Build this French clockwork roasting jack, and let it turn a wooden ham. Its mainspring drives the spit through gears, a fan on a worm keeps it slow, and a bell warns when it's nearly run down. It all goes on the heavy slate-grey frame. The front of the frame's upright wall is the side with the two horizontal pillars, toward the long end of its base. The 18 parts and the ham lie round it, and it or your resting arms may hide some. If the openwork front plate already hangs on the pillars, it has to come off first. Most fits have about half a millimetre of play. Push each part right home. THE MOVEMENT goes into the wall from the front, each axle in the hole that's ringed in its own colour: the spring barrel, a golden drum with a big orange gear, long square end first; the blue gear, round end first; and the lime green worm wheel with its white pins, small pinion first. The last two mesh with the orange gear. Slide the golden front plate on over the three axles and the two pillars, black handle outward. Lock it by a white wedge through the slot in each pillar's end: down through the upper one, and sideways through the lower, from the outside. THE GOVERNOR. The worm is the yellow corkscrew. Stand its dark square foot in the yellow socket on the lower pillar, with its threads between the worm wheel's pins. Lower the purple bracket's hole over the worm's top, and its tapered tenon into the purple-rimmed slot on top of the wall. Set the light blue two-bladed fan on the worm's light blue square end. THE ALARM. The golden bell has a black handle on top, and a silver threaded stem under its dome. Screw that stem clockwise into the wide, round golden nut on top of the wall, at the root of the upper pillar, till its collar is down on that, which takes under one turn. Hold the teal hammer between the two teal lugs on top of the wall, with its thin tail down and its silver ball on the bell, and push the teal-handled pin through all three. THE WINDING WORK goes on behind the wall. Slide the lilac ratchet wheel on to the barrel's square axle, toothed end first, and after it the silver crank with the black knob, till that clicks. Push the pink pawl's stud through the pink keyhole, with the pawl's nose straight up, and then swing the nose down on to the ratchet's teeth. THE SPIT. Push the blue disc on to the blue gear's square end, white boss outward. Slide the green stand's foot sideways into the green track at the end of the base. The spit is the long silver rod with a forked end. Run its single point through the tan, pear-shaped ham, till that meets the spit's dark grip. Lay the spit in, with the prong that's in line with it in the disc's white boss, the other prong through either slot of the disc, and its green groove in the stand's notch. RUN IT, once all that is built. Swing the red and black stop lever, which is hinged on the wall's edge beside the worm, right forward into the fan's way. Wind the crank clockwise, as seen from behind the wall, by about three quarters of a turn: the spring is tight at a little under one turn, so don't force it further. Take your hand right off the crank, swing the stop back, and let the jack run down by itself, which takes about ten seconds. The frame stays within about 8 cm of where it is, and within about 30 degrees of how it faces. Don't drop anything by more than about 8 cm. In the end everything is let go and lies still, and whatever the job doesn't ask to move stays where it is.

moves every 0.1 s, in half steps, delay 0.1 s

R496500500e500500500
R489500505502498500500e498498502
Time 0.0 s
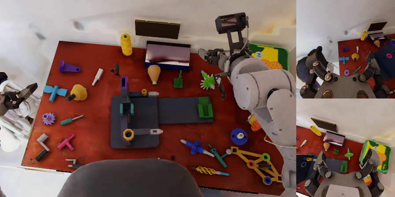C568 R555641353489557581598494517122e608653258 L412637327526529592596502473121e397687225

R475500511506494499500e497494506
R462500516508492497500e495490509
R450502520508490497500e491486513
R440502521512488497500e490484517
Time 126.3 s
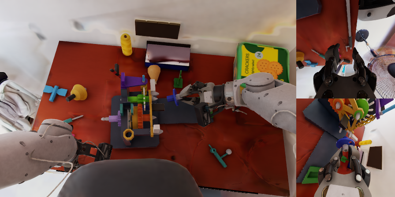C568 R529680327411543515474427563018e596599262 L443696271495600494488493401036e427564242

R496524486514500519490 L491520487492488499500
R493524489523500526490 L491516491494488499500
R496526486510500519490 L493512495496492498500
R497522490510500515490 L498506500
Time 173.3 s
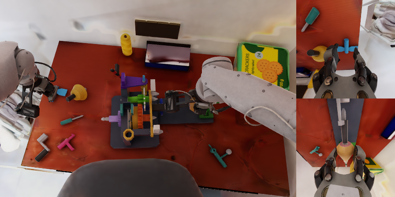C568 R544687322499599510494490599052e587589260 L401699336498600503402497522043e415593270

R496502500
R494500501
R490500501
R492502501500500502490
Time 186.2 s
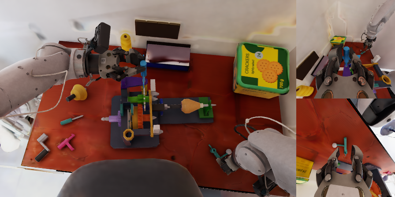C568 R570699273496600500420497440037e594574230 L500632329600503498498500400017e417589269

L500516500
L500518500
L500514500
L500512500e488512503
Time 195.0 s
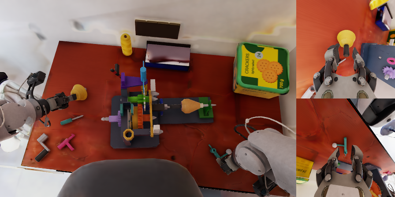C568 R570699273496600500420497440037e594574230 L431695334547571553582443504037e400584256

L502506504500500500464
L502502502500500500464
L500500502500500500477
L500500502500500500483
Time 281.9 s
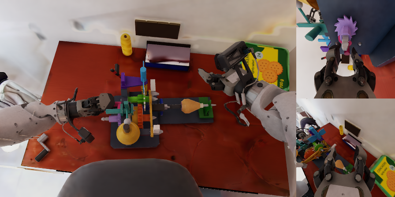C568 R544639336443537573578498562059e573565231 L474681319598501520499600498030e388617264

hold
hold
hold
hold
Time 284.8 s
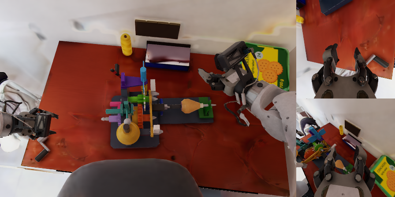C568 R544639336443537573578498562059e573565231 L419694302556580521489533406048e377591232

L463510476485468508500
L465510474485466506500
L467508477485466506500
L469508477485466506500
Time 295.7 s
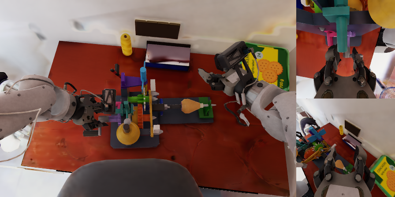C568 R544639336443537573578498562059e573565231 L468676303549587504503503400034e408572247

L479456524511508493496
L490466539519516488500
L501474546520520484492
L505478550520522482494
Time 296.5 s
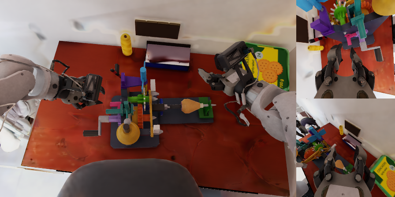C568 R544639336443537573578498562059e573565231 L466663318567574510481530406021e395582249

L504486552522524483491
L504486554522522483494
L504486556520522484494
L506484554520522484500
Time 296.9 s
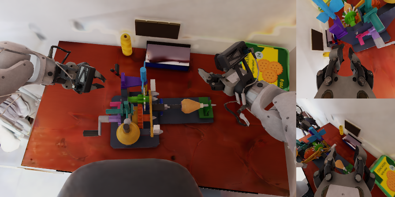C568 R544639336443537573578498562059e573565231 L467659328578563509471548417011e395589256

L503494532513512493500
L501498528511510493500
L503492532513514491500
L502496534513512491500
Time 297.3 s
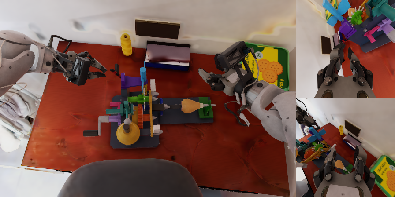C568 R544639336443537573578498562059e573565231 L468657336583555506466559427007e398595263

L509502523510510495493
L512506517506506497493
L513506513504506498500
L509506507
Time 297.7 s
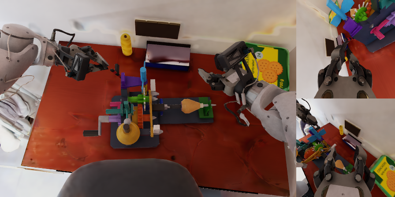C568 R544639336443537573578498562059e573565231 L470656340586551504464565433000e401599267

L506508503
L508508501
L510510503
L512510501
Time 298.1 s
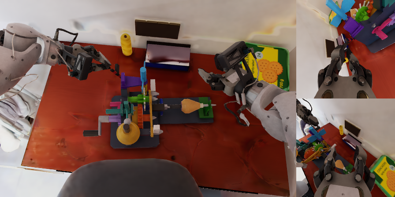C568 R544639336443537573578498562059e573565231 L471657341586550503464566434000e403600269

L508508501
L504504500
hold
hold
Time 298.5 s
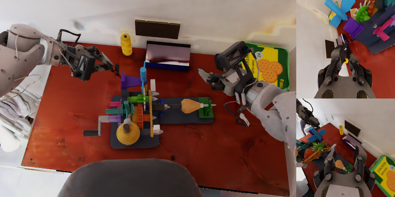C568 R544639336443537573578498562059e573565231 L473658341586551503464566434000e404600269

hold
L508500501
L516500500
L522498500
L520498500502500500500
L522500500
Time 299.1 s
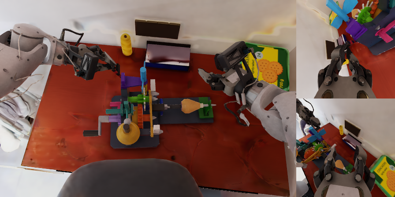C568 R544639336443537573578498562059e573565231 L476658342586550504464567434000e405600270

L522500498
L518498498
L518500498
L520500498
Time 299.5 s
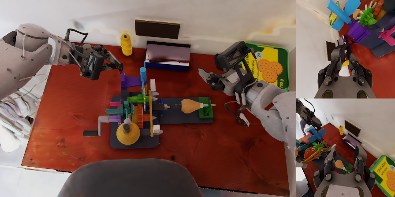C568 R544639336443537573578498562059e573565231 L479658342586550504464567435000e406600270

L522502498
L520502498
L518502498
L516502498
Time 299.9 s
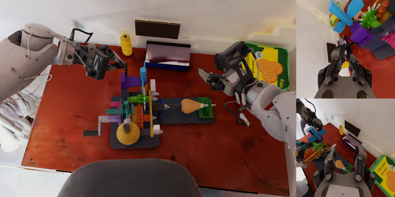C568 R544639336443537573578498562059e573565231 L483658342586550504464567435000e407599271

L512502497
L510504497
L512504499
L514506498
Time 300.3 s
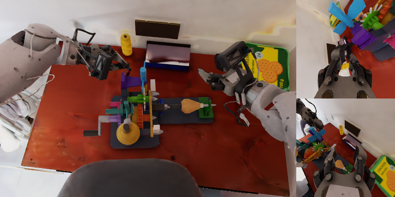C568 R544639336443537573578498562059e573565231 L484658342586550504464567435000e408599271

L510504499
L504504500
L502502498
hold
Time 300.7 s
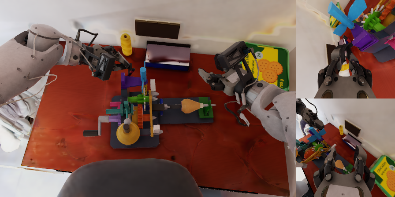C568 R544639336443537573578498562059e573565231 L486658342586550504464567435000e408599271

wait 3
L482490498
L462480498
L442482486494494503514
L435490473489488505507
L459494478492492503500
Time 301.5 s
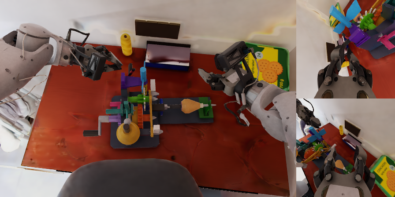C568 R544639336443537573578498562059e573565231 L478656339586551504465564432005e404597268

L470504469489490505500
L471518451479484508505
L469516455483486508505
L471514453483488508509
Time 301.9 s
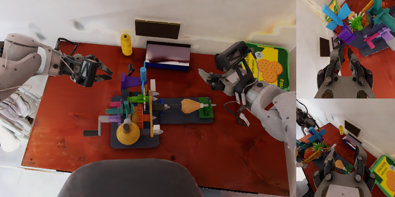C568 R544639336443537573578498562059e573565231 L472658332583556506469555422008e397593261

L466518445479484508507
L471514455483486506505
L471516453483486508508
L466520447479482510507
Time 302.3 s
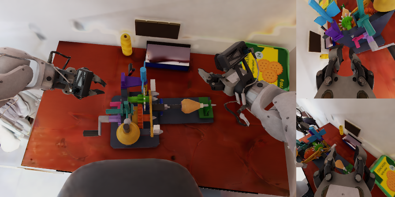C568 R544639336443537573578498562059e573565231 L467661322579561506474542413016e391590253

L471514453483486506500
L471514455485486506507
L466520447479484508507e498470460
L471516453483486508500e506466467
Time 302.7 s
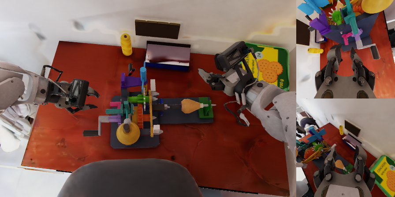C568 R544639336443537573578498562059e573565231 L461665312575566505482528406025e388587246

L469518453483486510507
L466520449481484510507
L471516455483486508500
L476512462485488506508e518472478
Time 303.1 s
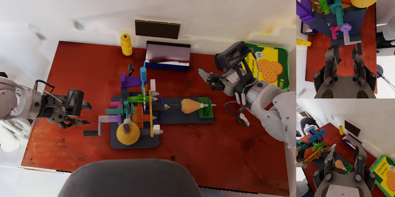C568 R544639336443537573578498562059e573565231 L456668302570572504491514401034e388581239

L478512468487490505507e523470485
L481512474490492505500
L484508480492492503500
L486506481492494503500
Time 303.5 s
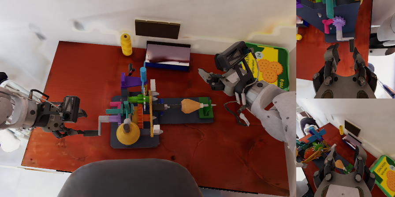C568 R544639336443537573578498562059e573565231 L452670295567574502497505400040e391577236

L488504485494496503500e522480496
L493502495e524480501
L493504495498496504500
L493504493496496502500
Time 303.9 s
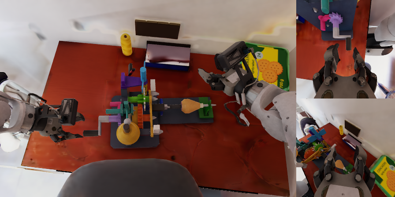C568 R544639336443537573578498562059e573565231 L451671293566575501500502400040e394574235

L491504491496496502500
L491504491496496502500
L493502493e520486502
L496500496e519488504
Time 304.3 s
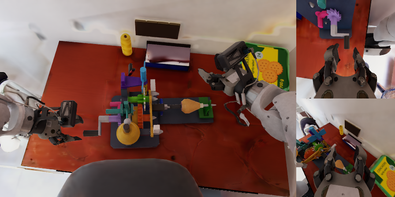C568 R544639336443537573578498562059e573565231 L450672291565576501502499400040e395573234

L496502498
hold
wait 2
L506512503
L516526502
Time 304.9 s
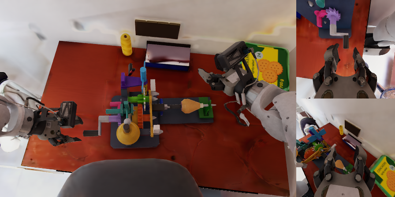C568 R544639336443537573578498562059e573565231 L450672291565576501502499400040e397572235

L524532497
L522528498
L518522498e519502526
L514518498e519500522
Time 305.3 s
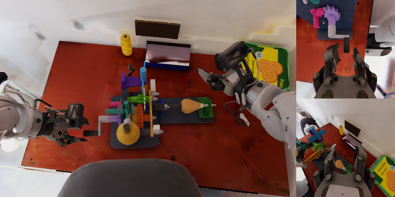C568 R544639336443537573578498562059e573565231 L453677291565576501502500400040e399573239

L510514497
L508510497
L510510499
L510510499
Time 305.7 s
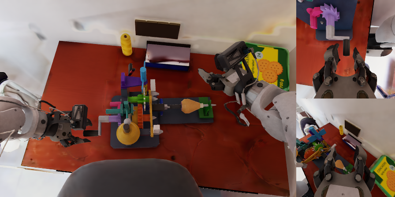C568 R544639336443537573578498562059e573565231 L455680291565576501502499400040e401573242

L510510499
L508508499
L506506499498500500460
L504504500498500500460
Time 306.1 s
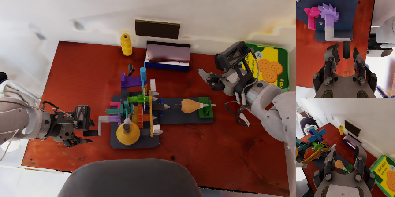C568 R544639336443537573578498562059e573565231 L456681291565576501502499400034e401574244

L502502500498500500473
L502502500498500500480
L502502500500500500480
L502500500500500500480
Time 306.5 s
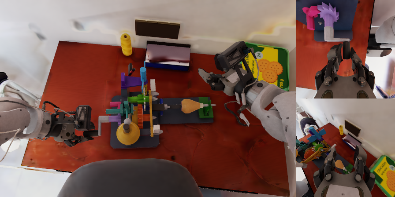C568 R544639336443537573578498562059e573565231 L457682291565576500502498400022e402574244

hold
hold
hold
L500508502
L500516504
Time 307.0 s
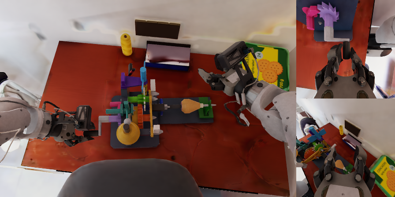C568 R544639336443537573578498562059e573565231 L457682291564576500502498400022e402574245

L500518504
L499518508
L499518510
L499518510
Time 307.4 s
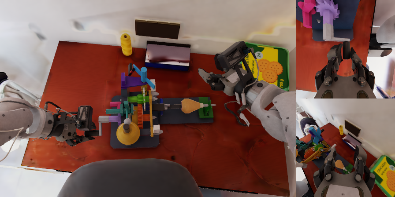C568 R544639336443537573578498562059e573565231 L457685292565576500502498400022e402576247

L499518512
L500518514
L500516516
L500514516
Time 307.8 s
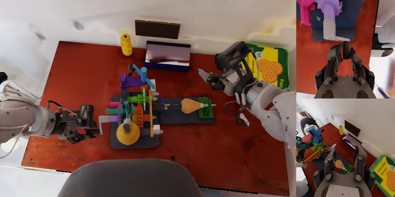C568 R544639336443537573578498562059e573565231 L457688294565576500502498400022e402578250

L498512518
L498512518
L498510520
L498508522
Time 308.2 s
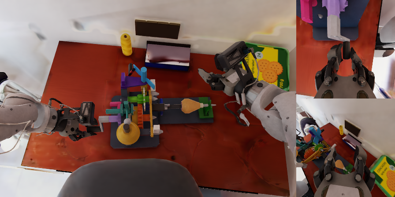C568 R544639336443537573578498562059e573565231 L457690297565576499502498400022e402580253

L498508522
L499504524
L499502524
L499502526
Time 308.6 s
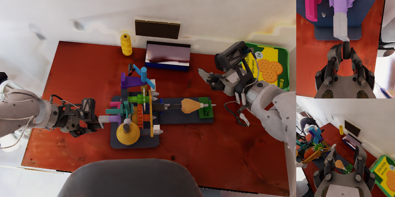C568 R544639336443537573578498562059e573565231 L457691300565576499501497400022e403582256

L499500528
L499496528
L499496528
L499492528
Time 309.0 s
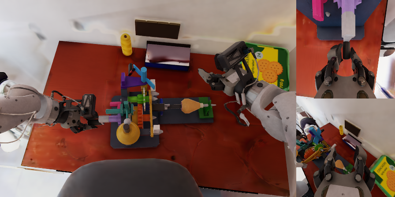C568 R544639336443537573578498562059e573565231 L456692304564576498501497400022e404583258

L499490530
L499488530
L499484530
L499482530
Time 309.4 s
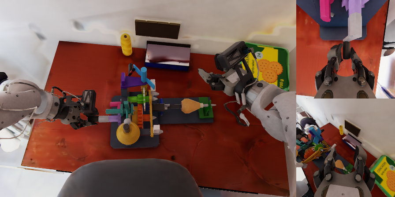C568 R544639336443537573578498562059e573565231 L456691306564577498501496400022e405584259

L499480530
L501478528
L501476526
L501474526
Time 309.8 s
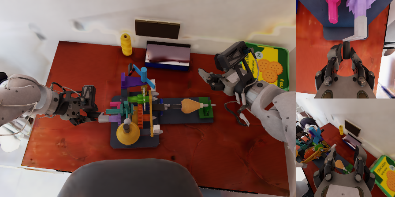C568 R544639336443537573578498562059e573565231 L456689309564577498501496400022e406584259

L501470524e516488498
L500468522e518486496
L500470518
L502470514
